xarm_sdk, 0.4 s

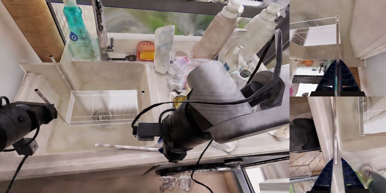R 220 -114 45, 2 14 -99, 99 -13 1, 21. L 378 258 53, 70 -7 -71, 8 100 -1, 9. Camera 115 7 507, 53 -15 -83, -10 -99 12
right.set_servo_cartesian([219.8, -113.6, 44.9, 179.7, -8.3, 82.7])
right.set_gripper_position(174)
left.set_servo_cartesian([378.2, 257.8, 53.1, -179.1, 44.6, 175.9])
left.set_gripper_position(74)

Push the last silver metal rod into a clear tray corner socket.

right.set_servo_cartesian([219.8, -113.6, 44.9, 179.7, -8.2, 82.6])
left.set_servo_cartesian([377.6, 257.9, 49.0, -179.1, 44.5, 175.9])
left.set_gripper_position(0)
